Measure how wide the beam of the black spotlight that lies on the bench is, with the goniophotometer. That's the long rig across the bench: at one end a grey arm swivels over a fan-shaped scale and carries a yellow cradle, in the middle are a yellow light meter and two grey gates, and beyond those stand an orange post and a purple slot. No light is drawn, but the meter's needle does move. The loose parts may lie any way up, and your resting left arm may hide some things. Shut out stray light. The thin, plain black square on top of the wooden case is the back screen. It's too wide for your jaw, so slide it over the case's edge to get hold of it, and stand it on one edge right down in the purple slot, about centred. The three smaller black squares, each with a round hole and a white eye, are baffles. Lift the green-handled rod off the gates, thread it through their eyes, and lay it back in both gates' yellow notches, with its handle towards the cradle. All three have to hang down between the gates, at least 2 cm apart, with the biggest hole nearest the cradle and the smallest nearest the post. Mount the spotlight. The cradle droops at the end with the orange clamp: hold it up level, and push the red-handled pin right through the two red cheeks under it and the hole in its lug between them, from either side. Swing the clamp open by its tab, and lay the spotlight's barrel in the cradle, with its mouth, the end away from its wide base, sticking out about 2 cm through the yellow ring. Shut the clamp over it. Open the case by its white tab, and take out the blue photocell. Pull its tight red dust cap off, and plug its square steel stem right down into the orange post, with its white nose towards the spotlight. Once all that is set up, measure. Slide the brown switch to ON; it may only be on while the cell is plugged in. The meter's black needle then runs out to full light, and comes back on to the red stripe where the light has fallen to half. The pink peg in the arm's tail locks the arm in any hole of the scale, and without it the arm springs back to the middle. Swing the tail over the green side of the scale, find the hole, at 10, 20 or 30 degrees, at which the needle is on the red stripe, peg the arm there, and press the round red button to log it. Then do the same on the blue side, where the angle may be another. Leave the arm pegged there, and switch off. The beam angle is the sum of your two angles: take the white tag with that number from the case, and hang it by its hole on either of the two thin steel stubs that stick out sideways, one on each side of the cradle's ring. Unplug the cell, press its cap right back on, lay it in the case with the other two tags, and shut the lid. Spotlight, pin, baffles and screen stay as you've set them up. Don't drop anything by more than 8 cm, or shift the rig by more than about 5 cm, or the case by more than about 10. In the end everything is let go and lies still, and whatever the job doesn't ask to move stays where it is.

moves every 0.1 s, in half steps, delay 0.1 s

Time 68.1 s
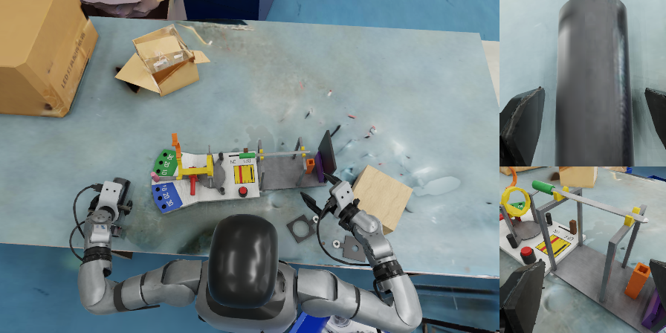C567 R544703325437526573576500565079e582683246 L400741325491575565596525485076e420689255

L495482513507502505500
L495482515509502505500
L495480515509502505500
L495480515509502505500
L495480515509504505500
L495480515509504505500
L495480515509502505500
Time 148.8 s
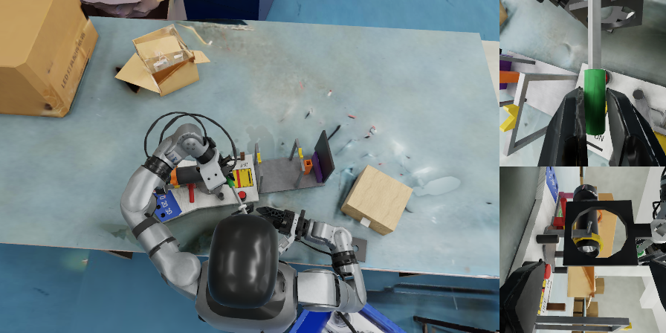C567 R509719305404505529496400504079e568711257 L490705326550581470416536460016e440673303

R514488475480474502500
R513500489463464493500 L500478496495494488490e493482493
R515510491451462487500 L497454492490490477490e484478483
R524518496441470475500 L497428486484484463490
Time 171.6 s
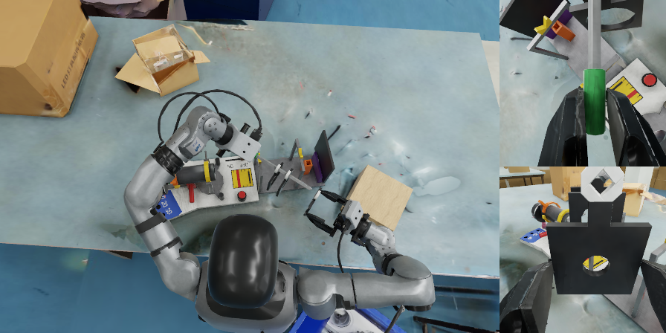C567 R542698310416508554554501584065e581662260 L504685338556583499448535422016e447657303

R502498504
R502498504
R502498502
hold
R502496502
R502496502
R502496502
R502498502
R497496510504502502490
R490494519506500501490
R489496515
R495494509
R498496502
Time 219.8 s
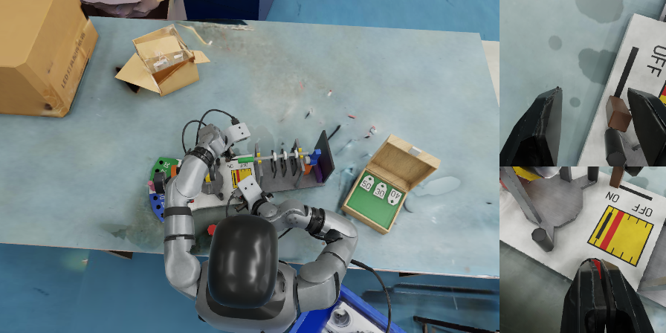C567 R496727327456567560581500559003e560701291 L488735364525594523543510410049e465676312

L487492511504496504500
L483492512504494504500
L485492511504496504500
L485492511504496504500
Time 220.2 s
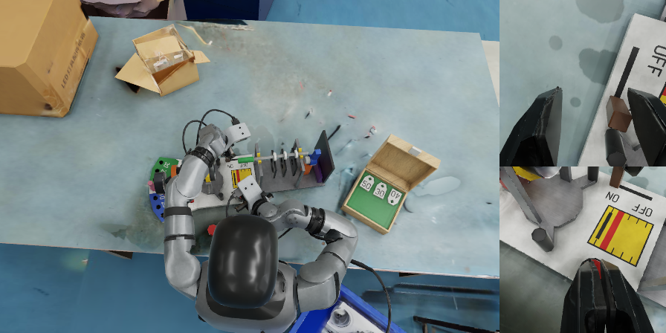C567 R496727327456567560581500559003e560701291 L488735364525594523543511410049e465676312

L485492511504494504500
L489478515504496504500
L494466521502496504500
L488440517506486499500
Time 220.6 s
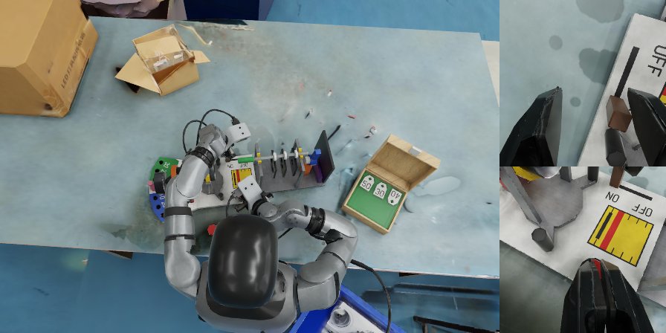C567 R496727327456567560581500559003e560701291 L487734365524595522543510411049e464675312

L481418516512476495500
L473402495515458487500
L476400480518446480500
L463394467522442474494
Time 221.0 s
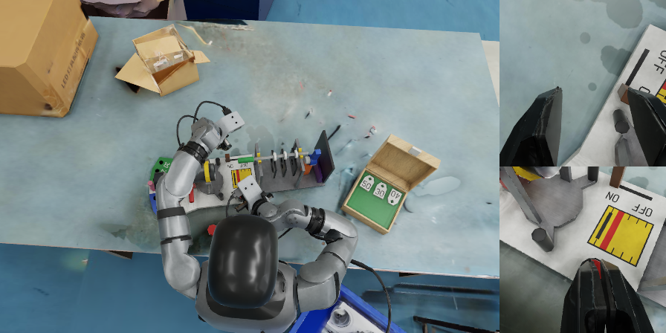C567 R496727327456567560581500559003e560701291 L481719366521591537564515425049e456668309

L463390465523448472494
L461390468532454473491
L447390473538452476494
L435408476544460482492e420536441
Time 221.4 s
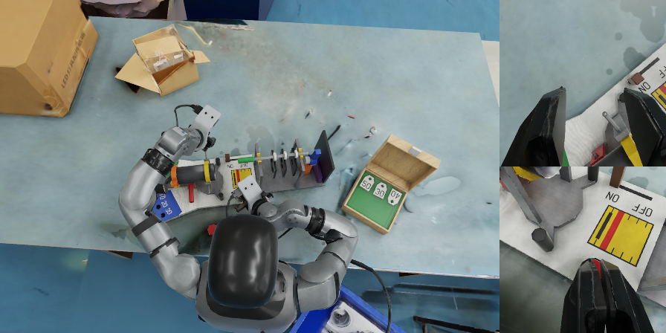C567 R496727327456567560581500559003e560701291 L470705362517582555586516451042e441664301

L426418479547468487494
L410430478548482493492
L406434479546494496494
L399456475538506496493
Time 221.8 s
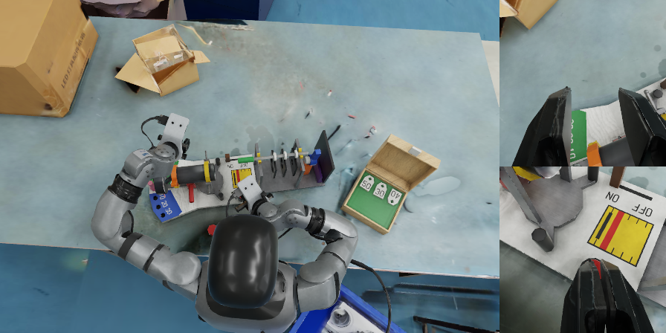C567 R496727327456567560581500559003e560701291 L449696355506566575595520475033e427668284

L403472471532514497495
L410488464528522495500
L416504458524524494500
L433530454521522490500
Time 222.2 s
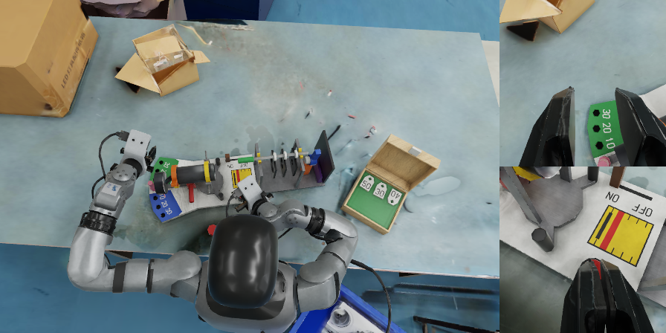C567 R496727327456567560581500559003e560701291 L431696347515554583593520470030e423663266

L441550449521516488500
L458576444519508484500
L470592443518502482500
L487602445516494480500
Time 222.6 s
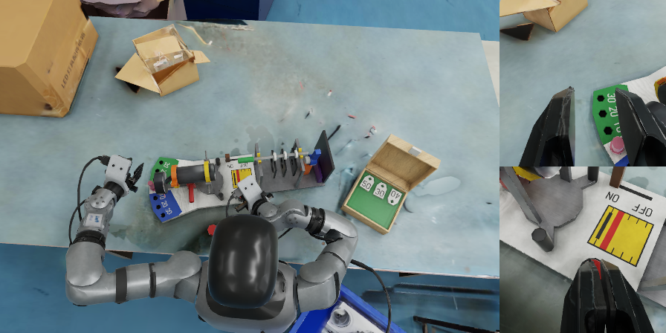C567 R496727327456567560581500559003e560701291 L425709338526543586593513465030e423663263

L491606445514486481500
L491592453511480485500
L488580457509480487500
L485556467507482493500
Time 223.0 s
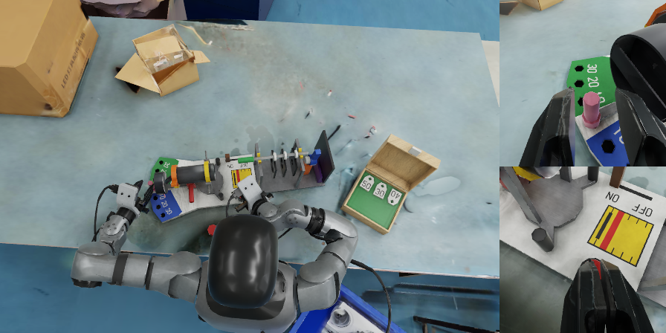C567 R496727327456567560581500559003e560701291 L428726331527536589595502470030e421671270

L483540473508486497500
L482518484504490502500
L483506490502494504500e497510490
L483500494501496506500e497498486
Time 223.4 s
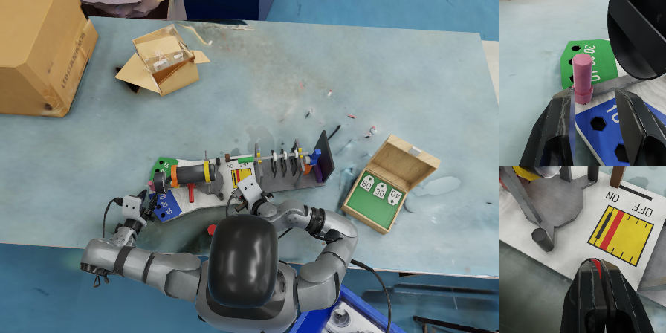C567 R496727327456567560581500559003e560701291 L428733328523531592597498477030e421680275

L487500495
L494494505
L489502495
L487504493
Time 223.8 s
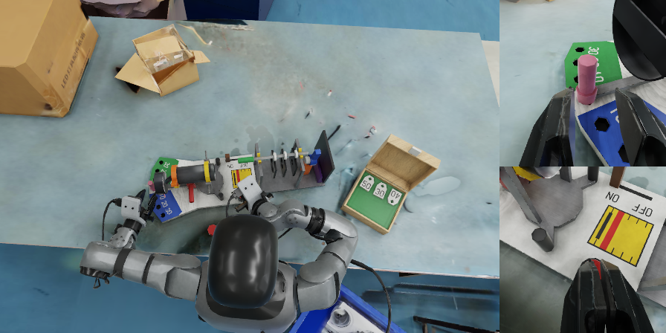C567 R496727327456567560581500559003e560701291 L428732328522530593597499477030e421680274

L489504493
L489504493
L489504493
L489504493
L491504493
L491504491
L489504493e496496474
L489504493e491498451
L494496503e491502431
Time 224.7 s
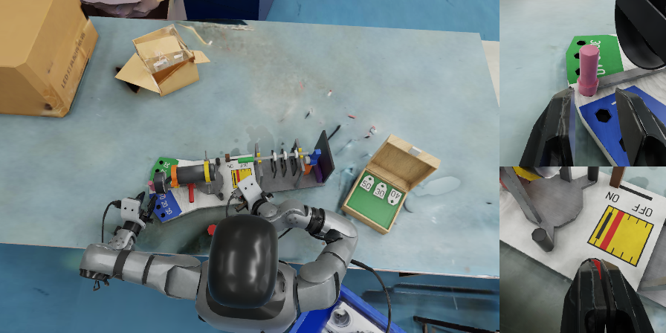C567 R496727327456567560581500559003e560701291 L426737323520537590598497479030e420681269

L504460538516504502500e495510426
L502458544518504504500e499520424
L496452547519504506500e505528425
L497464532513506509500e510536435
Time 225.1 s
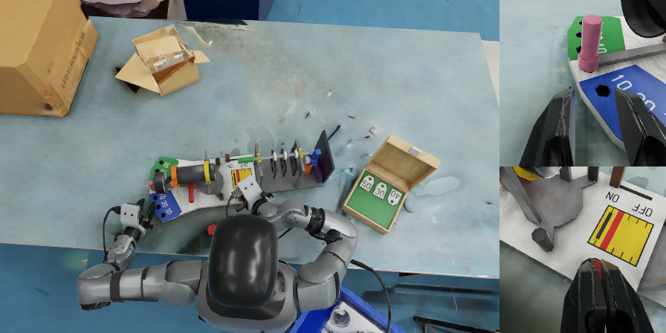C567 R496727327456567560581500559003e560701291 L426735325520533592598496480030e420685256

L496480516505506508500e517542442
L497490506501504508500e523548448
L494496503499502506500e528552453
L496492502499504506500e533556463
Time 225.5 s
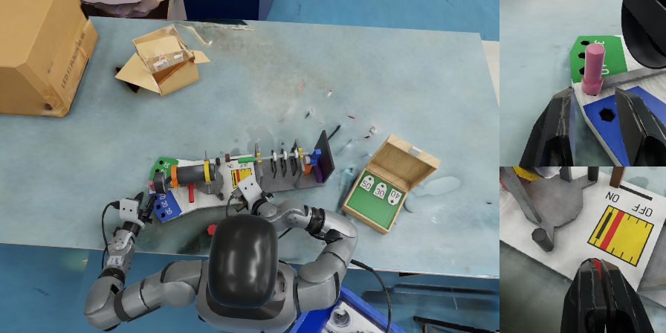C567 R496727327456567560581500559003e560701291 L426734327520530593598497480030e424694247

L496492502499504506500e538558472
L494494499499502508500e542558480
L494494499499502508500e543558490
L493498495497502506500e542552496
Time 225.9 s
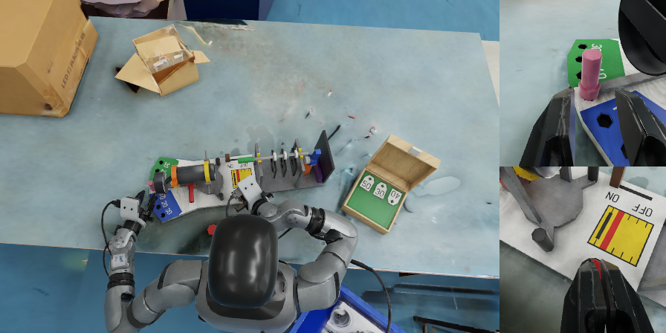C567 R496727327456567560581500559003e560701291 L427733328521529593598497479030e430704243

L491496495497502508500
L491498493497502506500
L495496494497502506500
L498496496
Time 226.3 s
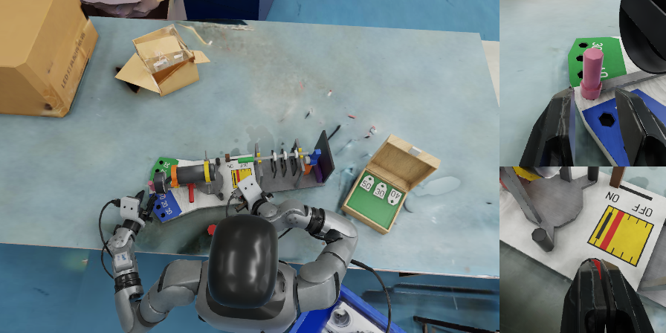C567 R496727327456567560581500559003e560701291 L426734328522531593597498478030e435710243

L498496496
L496496496
L498496496
L498496496
L496496496
L498496496
L498496496
L498494496
L498496496
L498498504
L499500514502500502500
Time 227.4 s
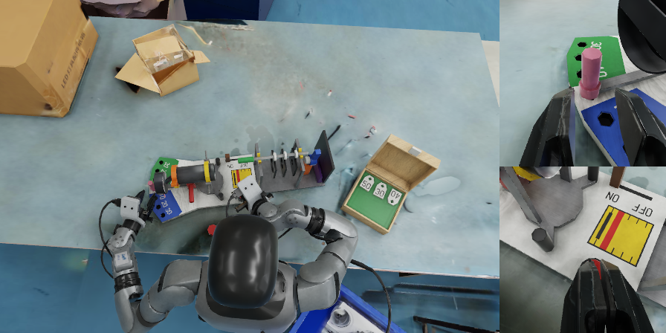C567 R496727327456567560581500559003e560701291 L427733328522531592597499477030e435710244

L500504522
L502510522
L502510520
L502510518
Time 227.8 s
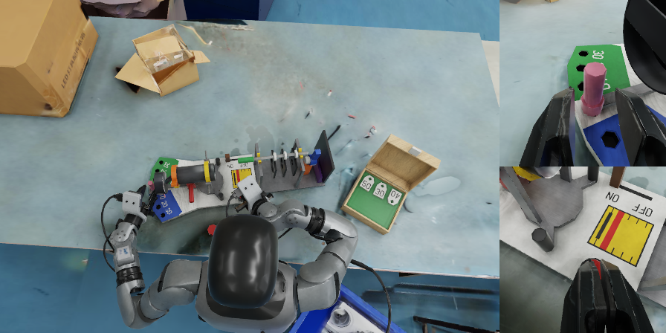C567 R496727327456567560581500559003e560701291 L427734333522530593597499477030e435712246

L501508510
L498506500
L498502496498500502470
L498500496500500502470
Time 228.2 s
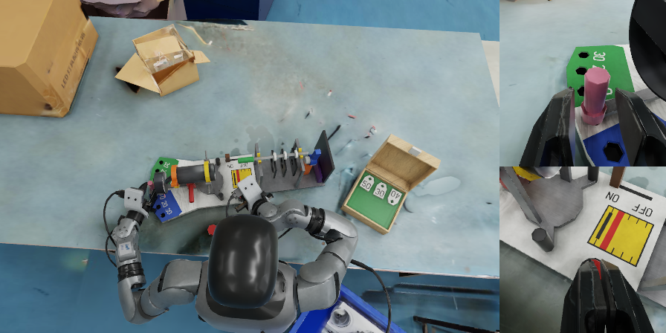C567 R496727327456567560581500559003e560701291 L428735335522530593597498478016e434712249

L498500496500500502484
L498500496500500502485
L500490496498500502485
L500482496498500502485
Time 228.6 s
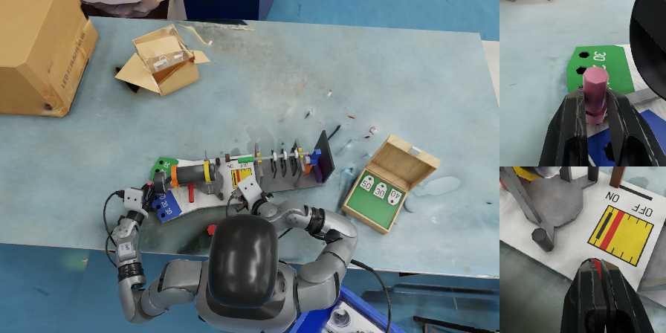C567 R496727327456567560581500559003e560701291 L428735335522530593597499478015e434712249

L500474496
L498468498
L498478498
L496486496
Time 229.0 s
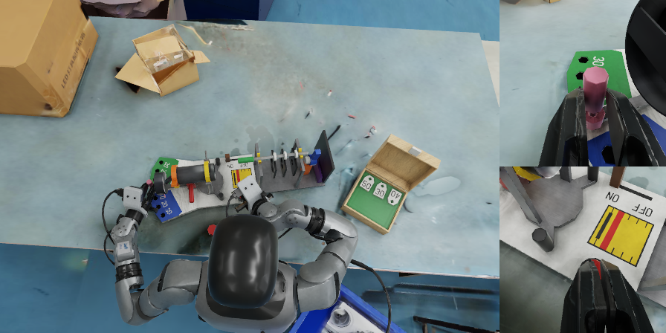C567 R496727327456567560581500559003e560701291 L428732335522531593597499478015e433711249

L495494515
L495496533
L496500541
L497504534
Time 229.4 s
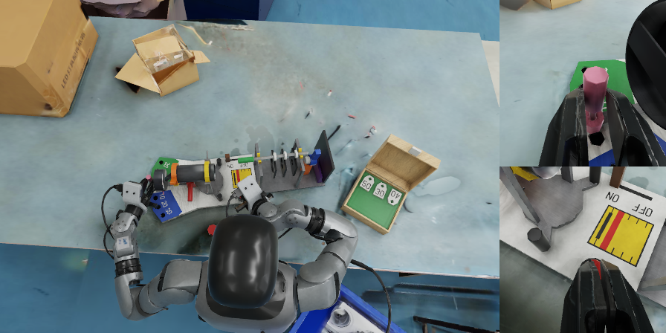C567 R496727327456567560581500559003e560701291 L428730340521530593598499478015e432711252

L498504518
L497504506
hold
hold
